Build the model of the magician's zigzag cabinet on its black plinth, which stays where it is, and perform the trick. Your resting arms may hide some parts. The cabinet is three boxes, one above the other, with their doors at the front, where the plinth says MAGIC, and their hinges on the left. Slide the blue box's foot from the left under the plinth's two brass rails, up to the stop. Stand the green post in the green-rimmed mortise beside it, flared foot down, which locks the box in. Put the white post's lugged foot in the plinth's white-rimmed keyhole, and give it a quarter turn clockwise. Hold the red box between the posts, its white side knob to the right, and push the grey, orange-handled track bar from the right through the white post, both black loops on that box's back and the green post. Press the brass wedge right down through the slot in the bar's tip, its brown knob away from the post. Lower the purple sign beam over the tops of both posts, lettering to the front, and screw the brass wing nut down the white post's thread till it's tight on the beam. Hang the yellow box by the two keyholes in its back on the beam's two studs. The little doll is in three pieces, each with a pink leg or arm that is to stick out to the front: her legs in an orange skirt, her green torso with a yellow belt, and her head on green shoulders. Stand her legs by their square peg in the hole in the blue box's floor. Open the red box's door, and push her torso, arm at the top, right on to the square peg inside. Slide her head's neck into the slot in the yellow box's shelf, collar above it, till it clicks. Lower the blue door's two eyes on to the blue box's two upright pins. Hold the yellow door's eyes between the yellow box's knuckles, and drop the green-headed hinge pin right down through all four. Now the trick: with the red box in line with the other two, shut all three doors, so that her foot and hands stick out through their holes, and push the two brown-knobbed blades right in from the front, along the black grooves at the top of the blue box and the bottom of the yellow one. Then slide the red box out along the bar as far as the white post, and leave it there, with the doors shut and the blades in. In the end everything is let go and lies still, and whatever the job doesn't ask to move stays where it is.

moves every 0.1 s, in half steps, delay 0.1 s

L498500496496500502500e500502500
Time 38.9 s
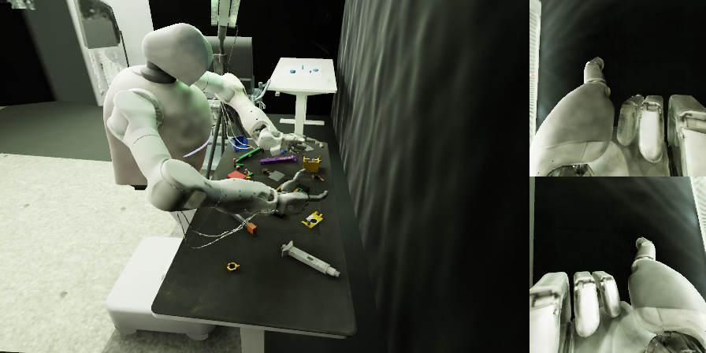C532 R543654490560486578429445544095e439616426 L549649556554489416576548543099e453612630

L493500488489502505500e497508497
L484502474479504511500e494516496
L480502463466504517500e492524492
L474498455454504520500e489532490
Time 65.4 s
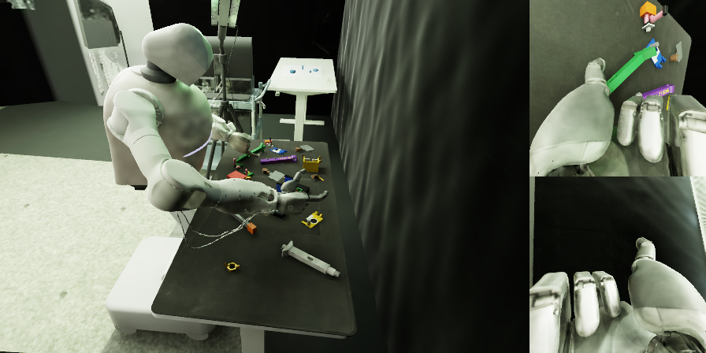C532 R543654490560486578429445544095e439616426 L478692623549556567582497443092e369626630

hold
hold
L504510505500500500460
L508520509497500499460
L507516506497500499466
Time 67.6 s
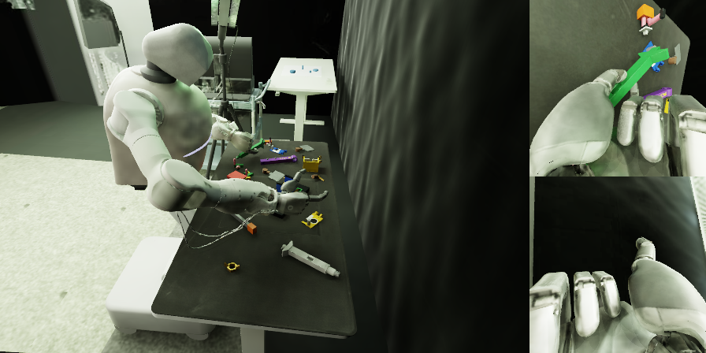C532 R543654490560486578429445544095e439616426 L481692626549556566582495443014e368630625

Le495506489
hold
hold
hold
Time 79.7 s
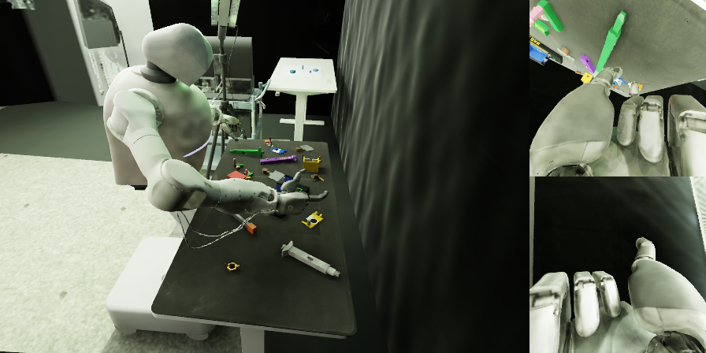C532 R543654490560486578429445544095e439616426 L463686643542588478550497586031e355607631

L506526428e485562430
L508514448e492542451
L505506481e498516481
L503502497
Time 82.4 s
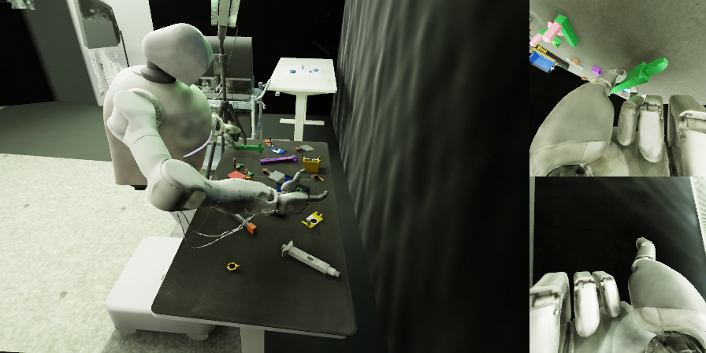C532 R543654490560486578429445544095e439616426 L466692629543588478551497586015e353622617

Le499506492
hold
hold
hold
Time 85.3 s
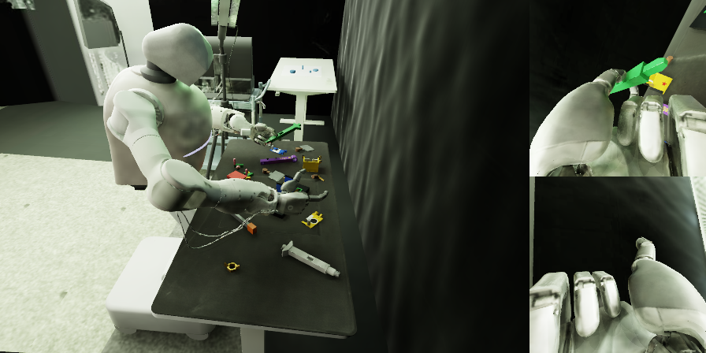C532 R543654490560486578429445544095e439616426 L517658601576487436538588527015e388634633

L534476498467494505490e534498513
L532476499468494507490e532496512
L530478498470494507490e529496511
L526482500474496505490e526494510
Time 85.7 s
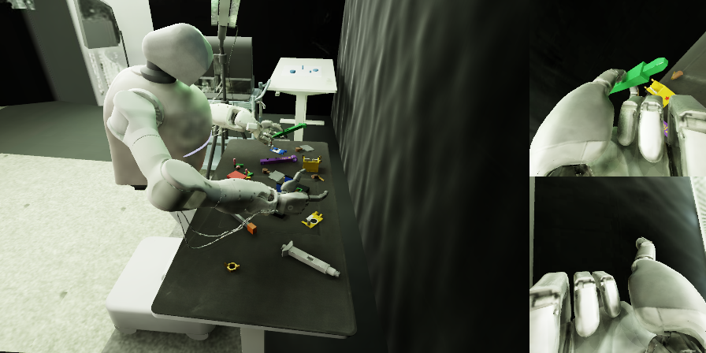C532 R543654490560486578429445544095e439616426 L524653601579475444533594505015e395633636

L522484501476496506490e524494509
L520484500479496507490e521494508
L518488501483498505490e518496507
L516490502486498504490e515496504
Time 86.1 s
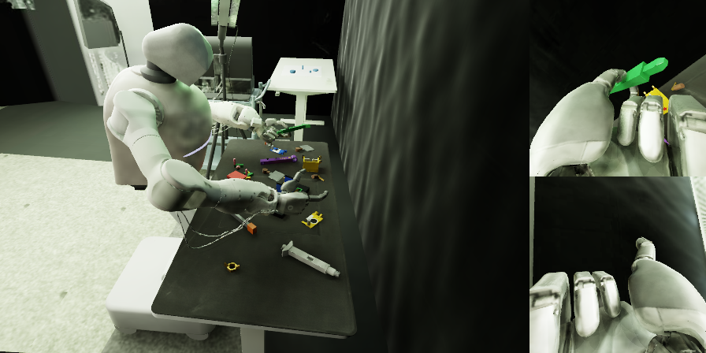C532 R543654490560486578429445544095e439616426 L528650601582470452528595489015e399632638

L511492500488498503490e511496504
L507494501491498504490e508498503
L504496500e505498502
Le503500501
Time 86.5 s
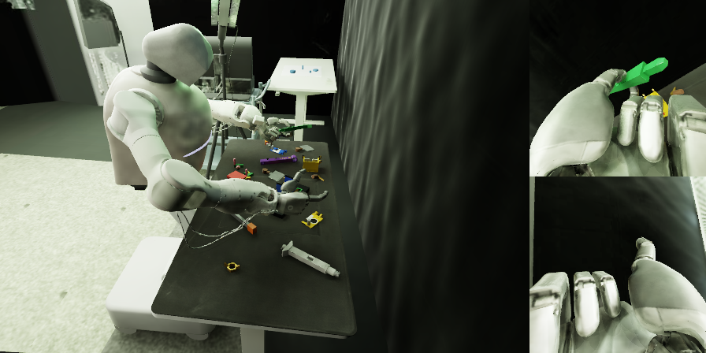C532 R543654490560486578429445544095e439616426 L531649602584469455526595482015e402632638

hold
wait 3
L502500499e502502499
L504502494494500501490e505502498
L506504484488500503490e512502497
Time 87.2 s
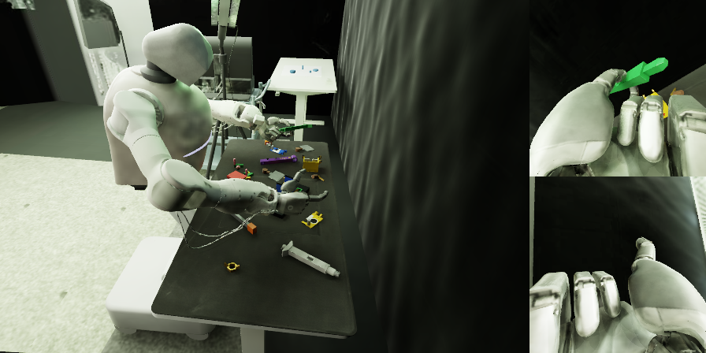C532 R543654490560486578429445544095e439616426 L531648601584468455526595481015e403632638

L512502477485500506490e518504496
L516504471482502508490e524504496
L518506462476502510490e531504495
L520506456475502513490e534504494
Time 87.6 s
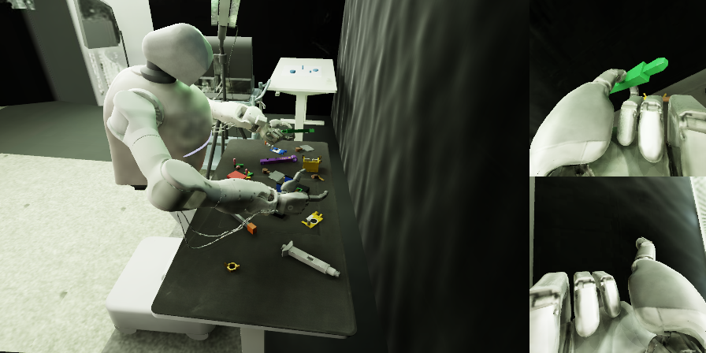C532 R543654490560486578429445544095e439616426 L534650596585468459520593468015e407632638

L521508449474504516490e539502494
L522508445470504517490e542500492
L520508441469504520490e544498492
L520510437470504522490e549496492
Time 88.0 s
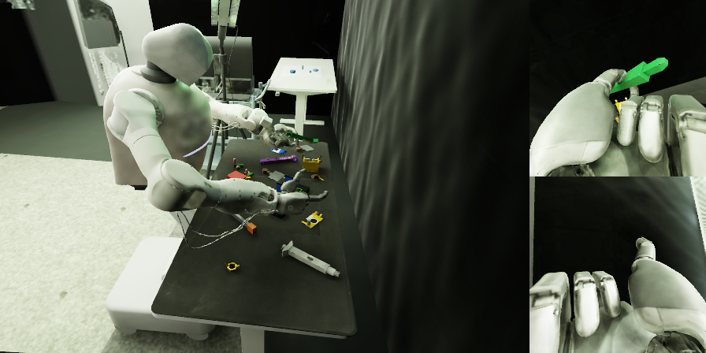C532 R543654490560486578429445544095e439616426 L538653584588470463507585448015e415633636

L519510433473506523490e551494491
L514510433474508526490e552490490
L512512432475508528490e553486492
L510510432478508529490e554482489
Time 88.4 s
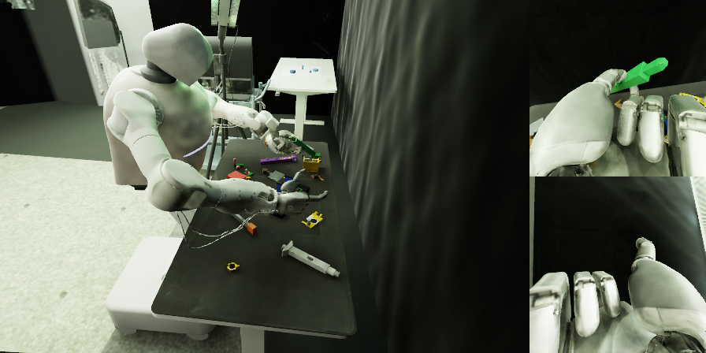C532 R543654490560486578429445544095e439616426 L541656569591481464488572432015e426631634

L507510436479508531490e552480490
L504510439481508530490e551476491
L500508445484506529490e549474492
L498508451487506530490e546472491
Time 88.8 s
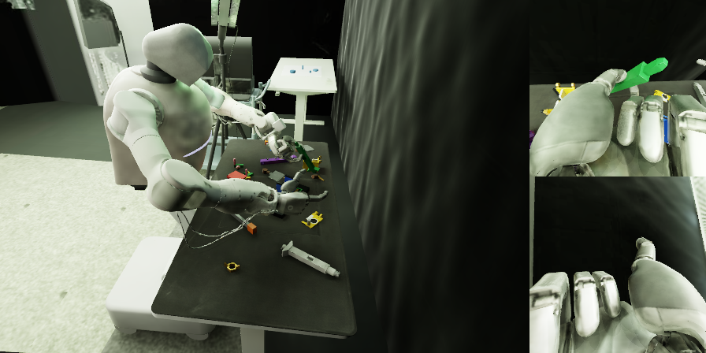C532 R543654490560486578429445544095e439616426 L542660556592497461469555423015e437626632

L497508458491506530490e544470492
L497504464492506527490e542468492
L498504470492504526490e538466492
L499502477493502525490e534466494
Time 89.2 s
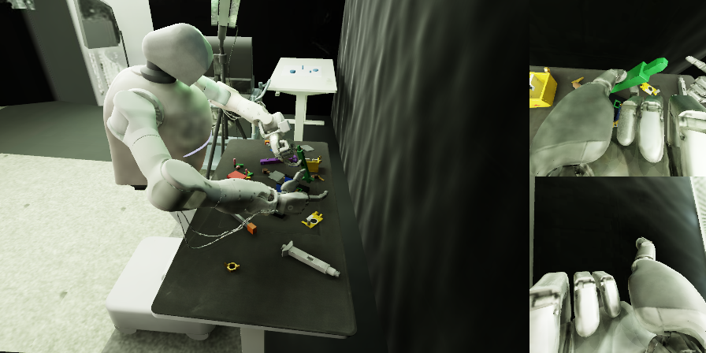C532 R543654490560486578429445544095e439616426 L541663546589514457455540420015e447620631

L498500481495502524490e530468493
L499500487496502521490e525470493
L499498492497500519490e522472495
L500496496498500516490e518474496
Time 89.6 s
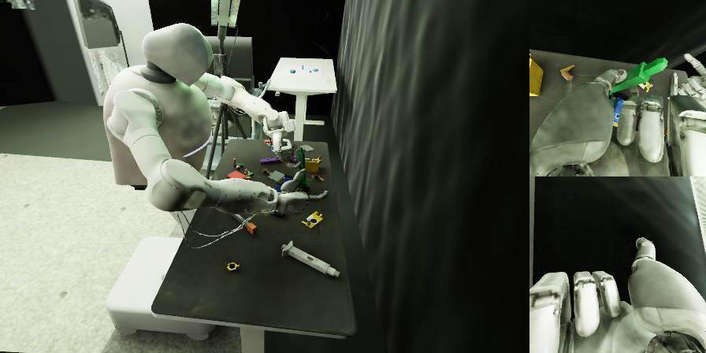C532 R543654490560486578429445544095e439616426 L540663543585528455448528420015e453613629

L501496497499500512490e515478495
L502498499500500509490e512482497
L502498499499500507490e508486499
Le505492498
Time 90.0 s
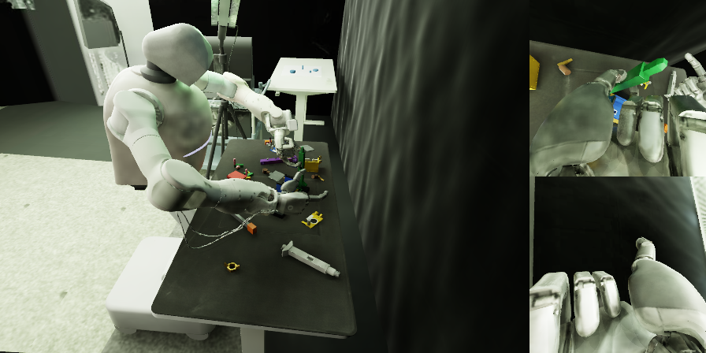C532 R543654490560486578429445544095e439616426 L540663542582535454445523419015e456609629

Le502498499
hold
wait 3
L497502499501498502490
L497504497
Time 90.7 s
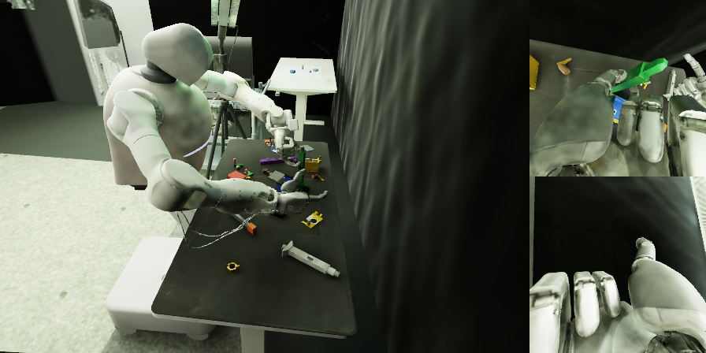C532 R543654490560486578429445544095e439616426 L540663542581536455445522419015e456608628

L499506498
L499506498500498500490
L497506497
L497506497500498500490
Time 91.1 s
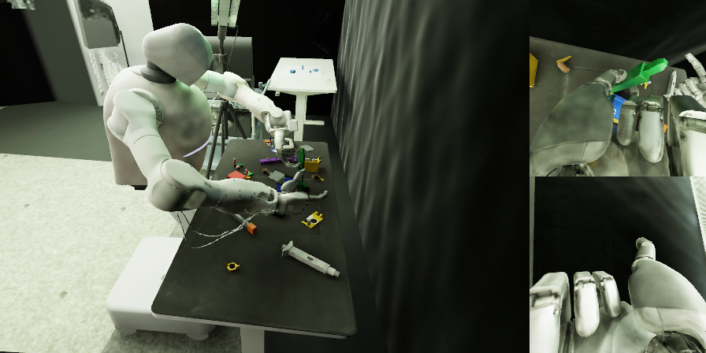C532 R543654490560486578429445544095e439616426 L539664542582536455446522419015e456608628

L497506497501496502490
L497504497
L499506498
L500508500
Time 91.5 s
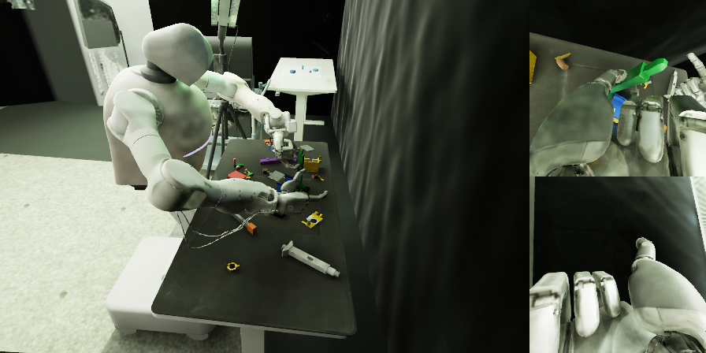C532 R543654490560486578429445544095e439616426 L538665541582537457447521418015e456609628

L501508502
L501508502
L500508500
L500508500
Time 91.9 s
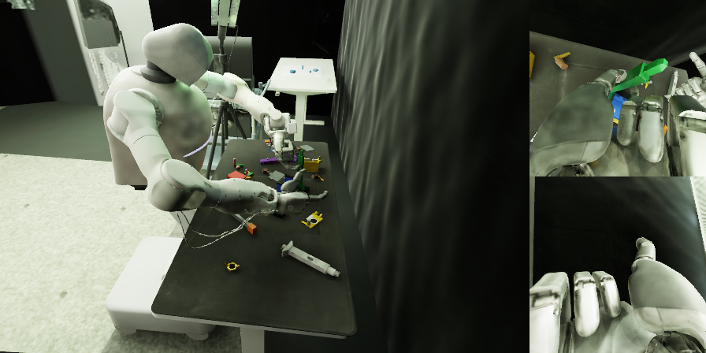C532 R543654490560486578429445544095e439616426 L538666541582537457447521418015e456610628

L499510503
L499510503
L500500500
L500500500500500500490
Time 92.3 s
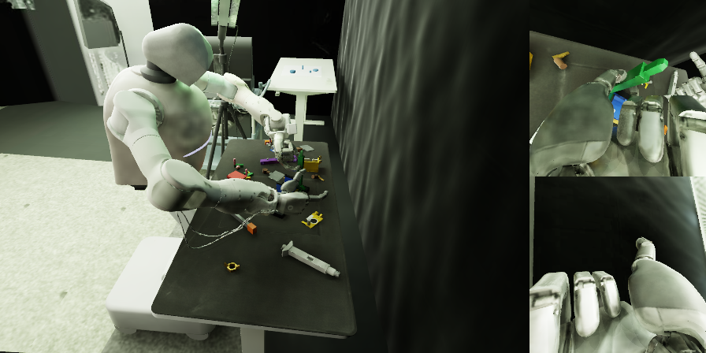C532 R543654490560486578429445544095e439616426 L539667541582537457447521417015e456610627

hold
hold
hold
hold
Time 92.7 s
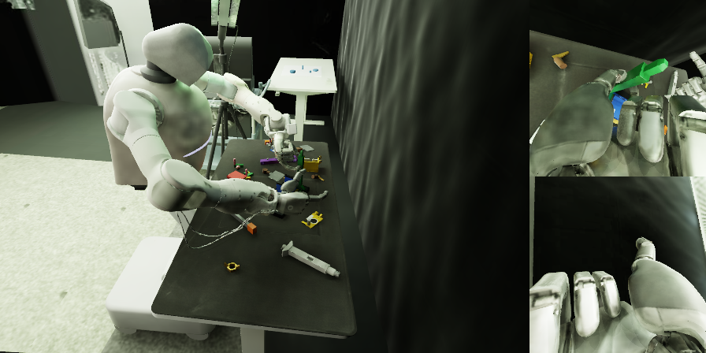C532 R543654490560486578429445544095e439616426 L538667541582537457447520417015e456610627

L499500503
L500500504
L500504504
L502506504
L501508502
L501508502
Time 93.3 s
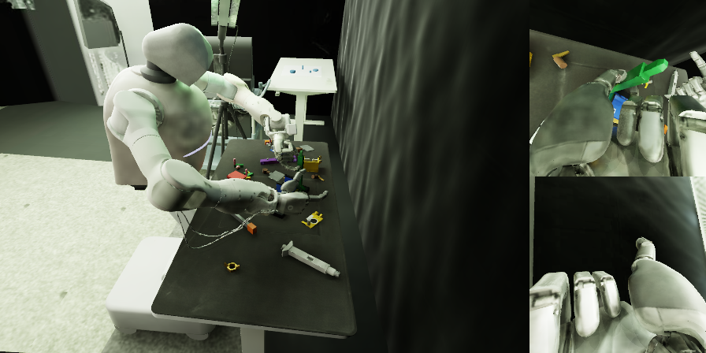C532 R543654490560486578429445544095e439616426 L538668541582537456447520418015e456610627

L501506502
L501506502
L501508502
L501508502
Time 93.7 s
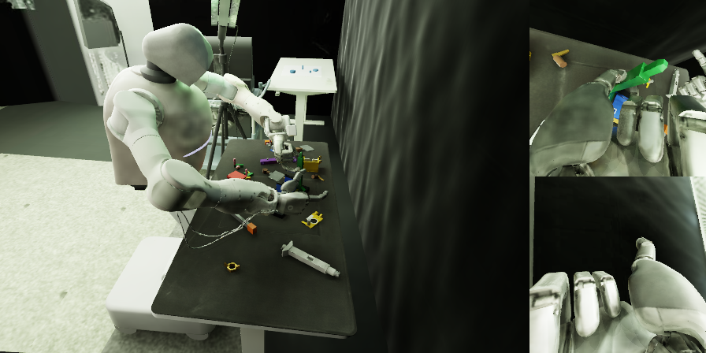C532 R543654490560486578429445544095e439616426 L538669541582537456447520418015e456611627

L501506502
L501504502
L500500500
hold
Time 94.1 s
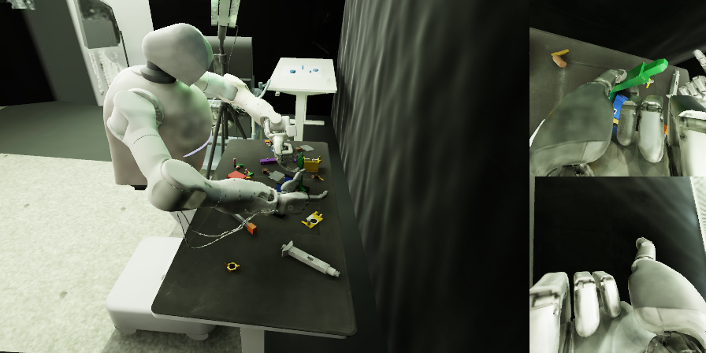C532 R543654490560486578429445544095e439616426 L538669541582536456447520418015e456611627

hold
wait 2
L500500500500500500521
L500500500500500500521
L500502500500500500515
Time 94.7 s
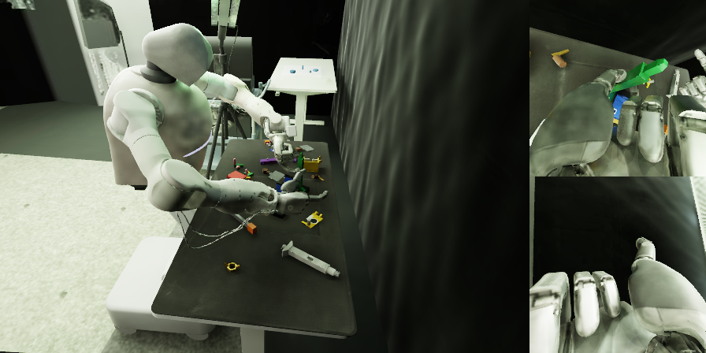C532 R543654490560486578429445544095e439616426 L538669541582537457447520418022e456611627

hold
hold
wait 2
L495496502
L490494507
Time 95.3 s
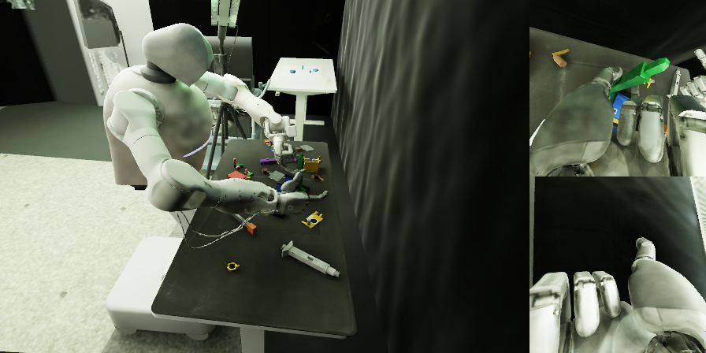C532 R543654490560486578429445544095e439616426 L538670541582537456447520418030e456611627

L491496508
L490496507
L492496506
L492498506
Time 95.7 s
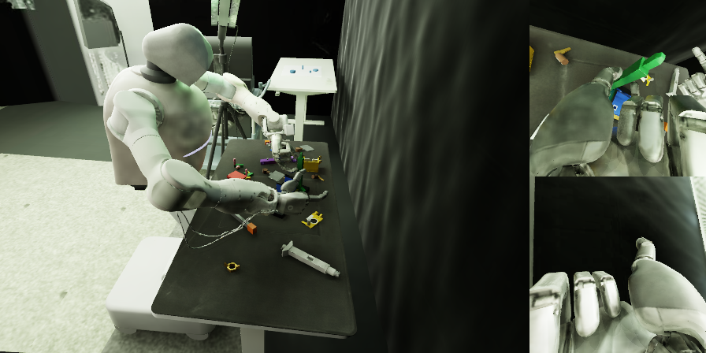C532 R543654490560486578429445544095e439616426 L536668542582537456447520418030e455610629

L493498505
L493498505
L493498505
L495498504
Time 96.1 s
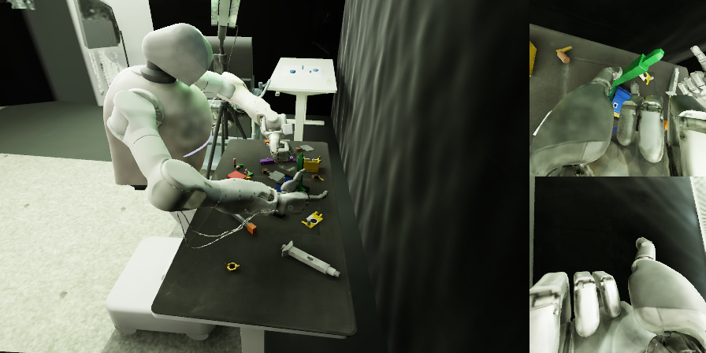C532 R543654490560486578429445544095e439616426 L534668543582537456447520418030e453610631

L495498504
L495498504
L495498504
L495498504
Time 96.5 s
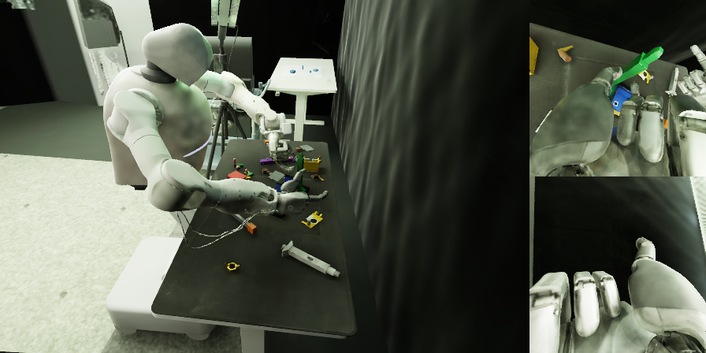C532 R543654490560486578429445544095e439616426 L533667544582537456447520418030e453609632

L495498504
L495498502
L495498502e491508504
L495498504e489508505
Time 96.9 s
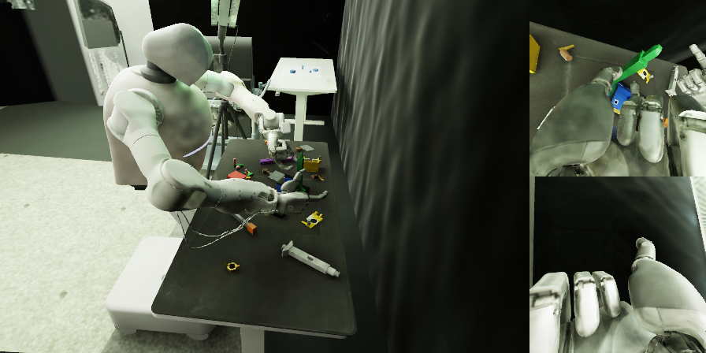C532 R543654490560486578429445544095e439616426 L532667544582536456447520418030e452609633

L495500504
hold
hold
hold
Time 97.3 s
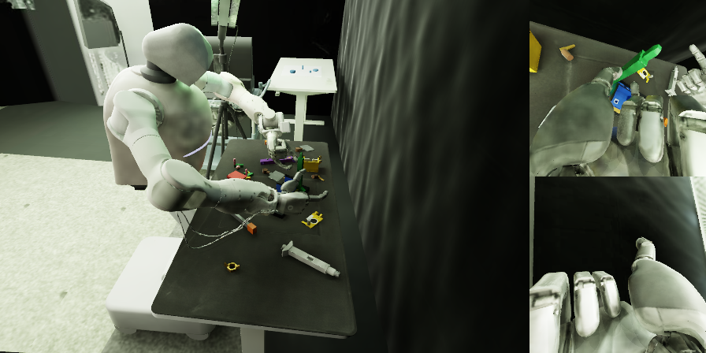C532 R543654490560486578429445544095e439616426 L531667545582537457447520417030e451610633

hold
R500496500499498498500e500500500
R502488504496496495500e499498498
R502476505492492491500e501494497
R503466507486488484500e500492496
R501460508483486481500e499490494
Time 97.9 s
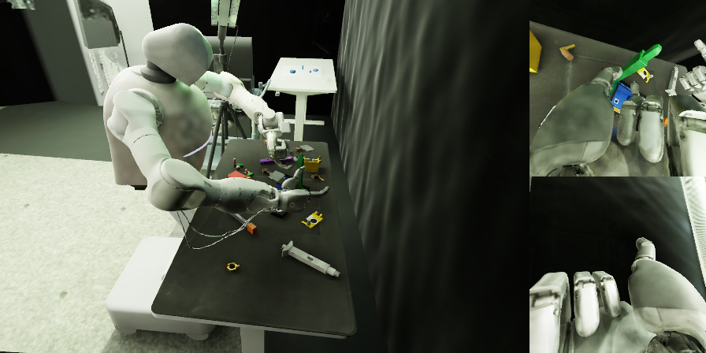C532 R543651492556487582424451543095e439615425 L531667545582537457447520417030e451610633

R500456509480484478500e499488492
R500454511474482476500e499488492
R498456510470480476500e499486492
R495458509467480475500e496484491
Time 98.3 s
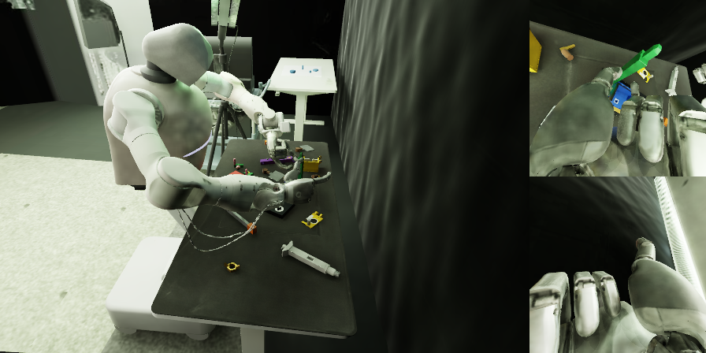C532 R542641494542494590412473539095e439613424 L531667545582537457447520417030e451610633

R495464504465482474500e496484491
R494470501463482475500e496484491
R497476497459484476500e496484491
R499484492458486479500e496484491
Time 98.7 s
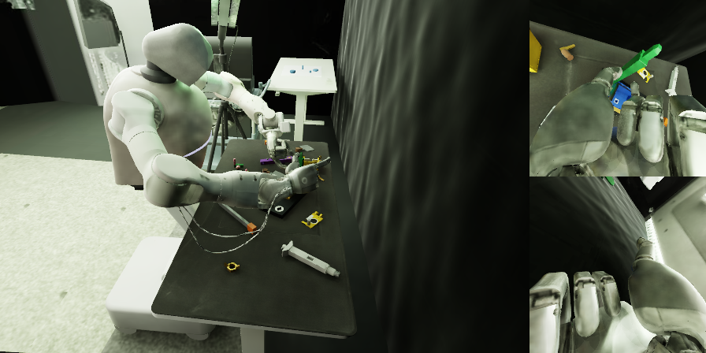C532 R541635495529513595404501529095e438609422 L531667545582537457447520417030e451610633

R499490487459488481500e494484492
R501492482462492482500e494486492
R504496479462494484500e494488492
R507498475466496487500e495488493
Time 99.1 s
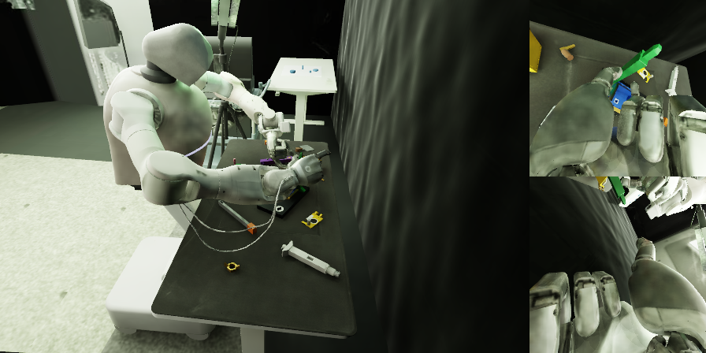C532 R540633492525538589404523518095e437606420 L531667545582537457447520417030e451610633

R507498477471498489500e496490495
R506500480476498491500e496492495
R504500483482500493500e497494497
R502500490489500496500e497496497
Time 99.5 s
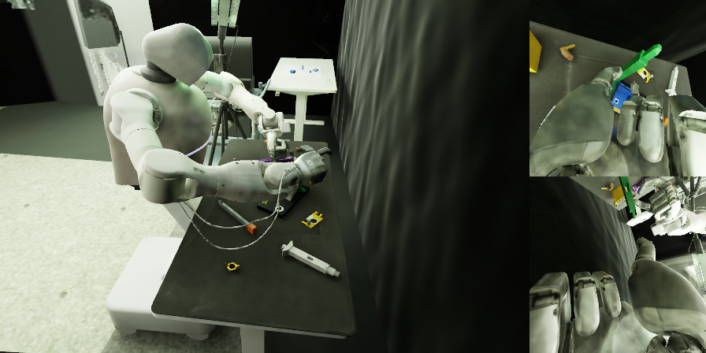C532 R542633488528554580406534510095e436604419 L531667545582537457447520417030e451610633

R502500495e500498500
hold
hold
hold
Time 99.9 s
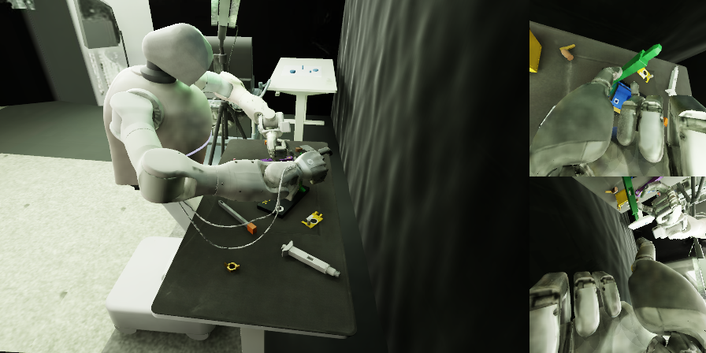C532 R542633487528556578407535509095e436604419 L531667545582537457447520417030e451610633

hold
R502506499497500499500e501500502
R507524490488500497500e504502505
R512546477478500494500e510502507
R515566465468498492500e513504510
R518582455458494490500e517506514
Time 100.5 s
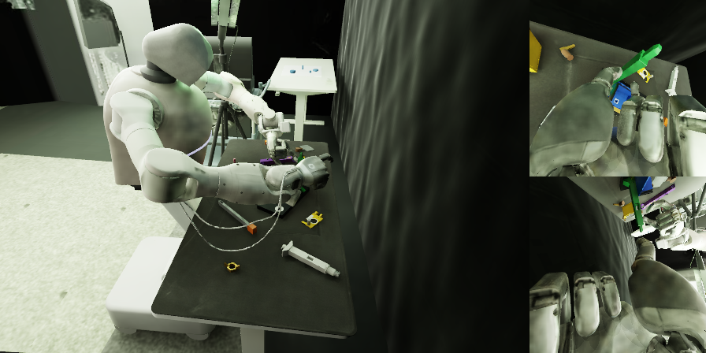C532 R544641483530564570408539504095e438604420 L531667545582537457447520417030e451610633

R515594445451492489500e521506517
R510600437445488489500e521506517
R507604427440484493500e521506519
R502602419439482496500e522506521
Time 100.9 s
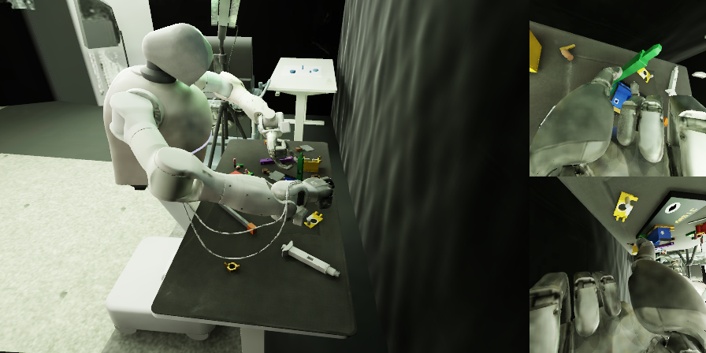C532 R547663469531585543412542480095e442605424 L531667545582537457447520417030e451610633

R495594413440480498500e520506520
R491584410441480500500e519506518
R489570409444480502500e517504519
R487554416452482506500e515504515
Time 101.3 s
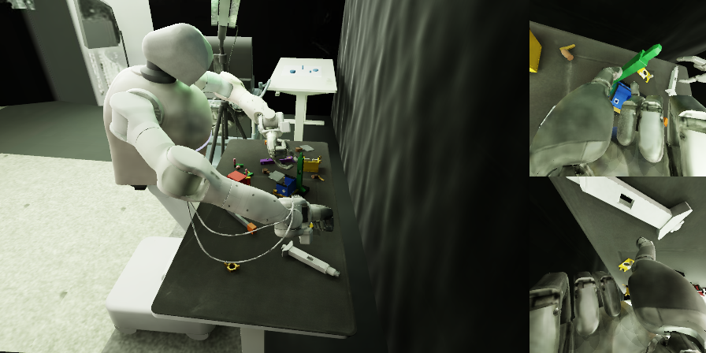C532 R545683448528596504417526451095e446607428 L531667545582537457447520417030e451610633

R488538429459486505500e512502512
R490526448469488505500e508502509
R495512469484492503500e505502507
R498504490e501500502
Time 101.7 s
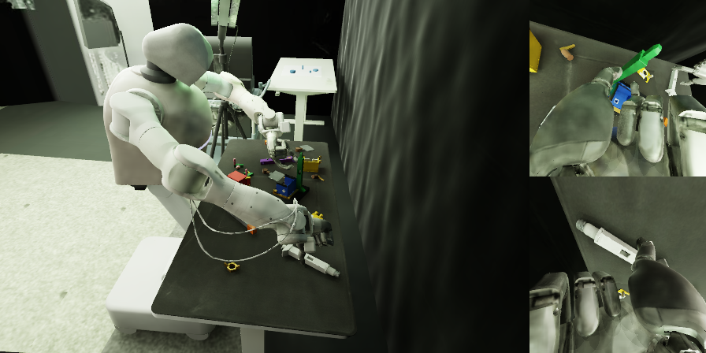C532 R543690433525595481422508438095e449607431 L531667545582537457447520417030e451610633

hold
hold
hold
hold
R501512497500500500460
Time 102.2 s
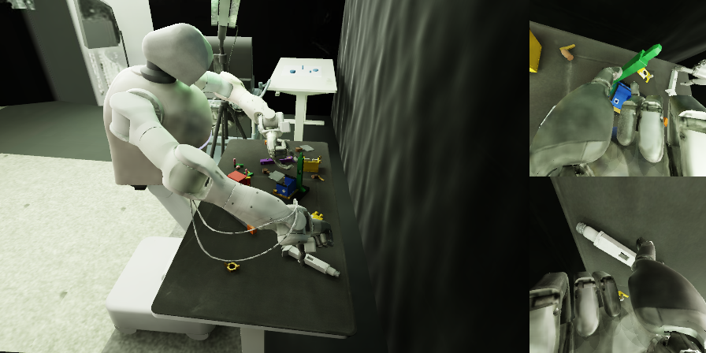C532 R543691433525595479423507437095e449608431 L531667545582537457447520417030e451610633

R502522495500502500460
R501520497500500500476
R502518499500500500493
R504518498e518506525
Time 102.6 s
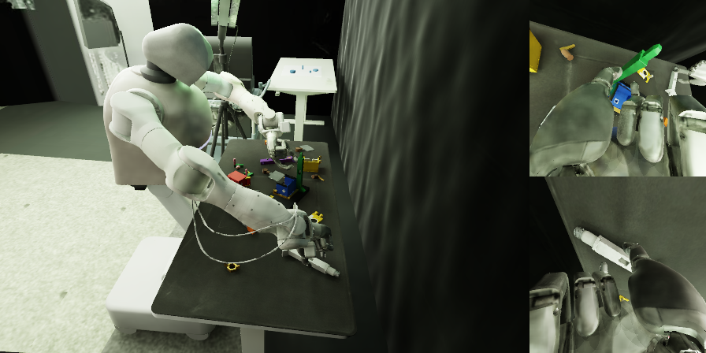C532 R543695432525595479422507437047e450610434 L531667545582537457447520417030e451610633

R504518498e518508527
R504508500
R501504502
hold
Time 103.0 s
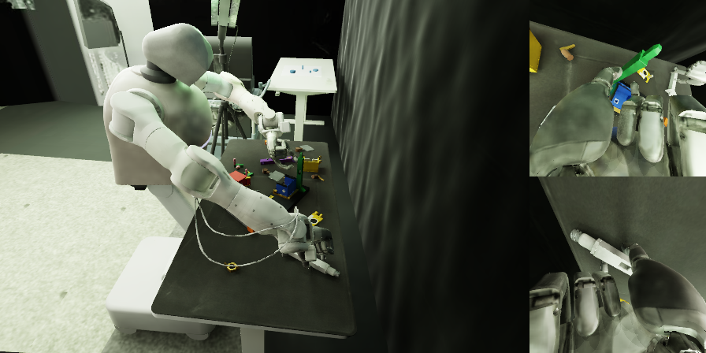C532 R544697431525595479422507437045e453612438 L531667545582537457447520417030e451610633

R497506503500500500491
R496510506502500499491
R496506502500500500463
R501500502500500500466
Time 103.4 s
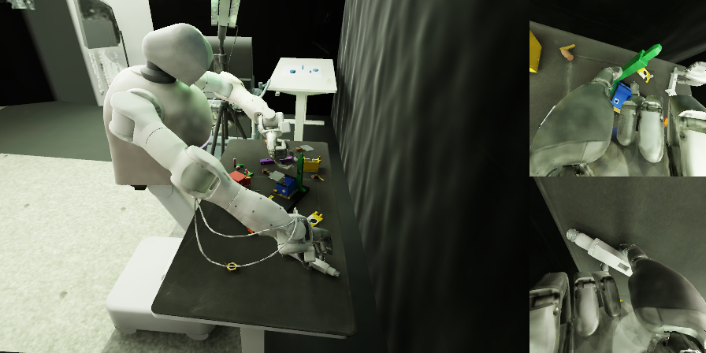C532 R543699432525595480423507437031e453612438 L531667545582537457447520417030e451610633

R501500497500500500477
R500500500500500500477
R501500502500500500477
R501470497
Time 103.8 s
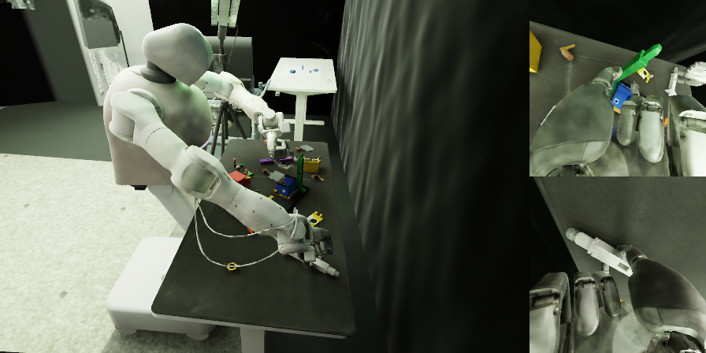C532 R543699432525595480423507437026e452611438 L531667545582537457447520417030e451610633

R500440500
R501458493
R500490496
hold
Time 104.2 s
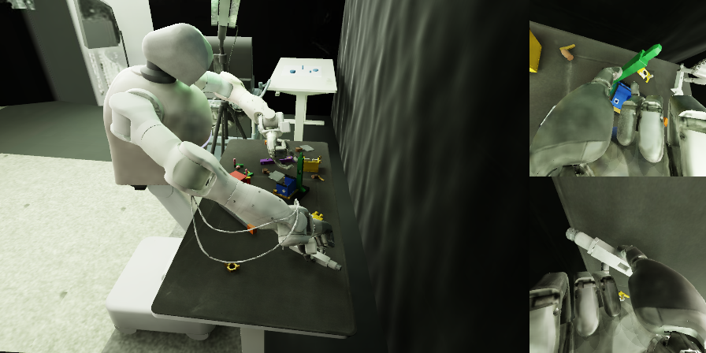C532 R544691432525595480423507437026e451606432 L531667545582537457447520417030e451610633

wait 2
R500500504502502499490e499500498
R502500514508504499490e497502499
R507498530516508497490e497504499
R509494546523512497490e497504497
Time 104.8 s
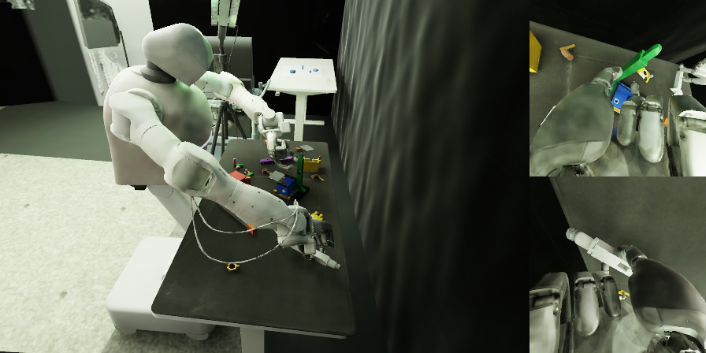C532 R544691435525595483421510439026e450606432 L531667545582537457447520417030e451610633

R510490557529516496490e493506494
R510486563536518497490e493506494
R511482570541522499490e491508495
R511476574544526500490e490508491
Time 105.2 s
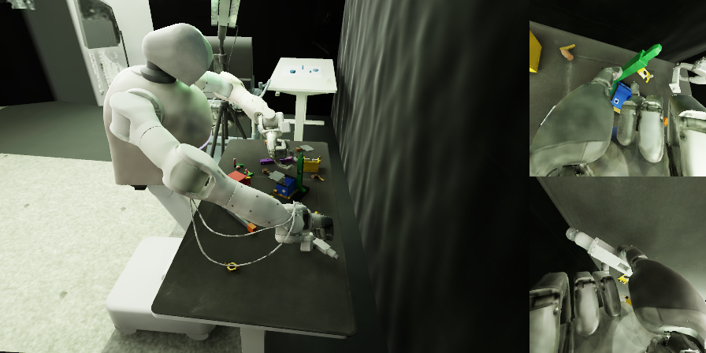C532 R546689446526597500416523451026e449607432 L531667545582537457447520417030e451610633

R509472577547528503490e488508492
R509466575553530505490e488510492
R504460575554530509490e487510490
R502458574556530513490e485510491
